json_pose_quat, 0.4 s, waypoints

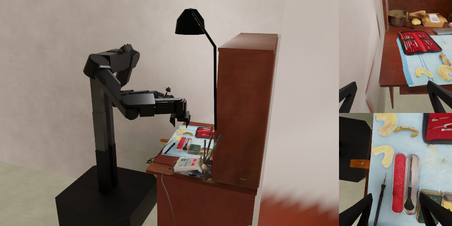R 490 -97 126, -6 34 -94, 98 18 0, 69. L 333 241 124, 93 3 -35, 2 -100 -2, 99. Camera 1010 -1656 804, -33 88 -34, 93 35 0
{"right": {"position": [0.490, -0.097, 0.126], "rotation": [0.136, -0.630, -0.756, -0.112], "gripper": 0.069}, "left": {"position": [0.333, 0.241, 0.124], "rotation": [0.014, -0.823, -0.005, -0.568], "gripper": 0.099}}

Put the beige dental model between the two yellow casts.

{"done": true}
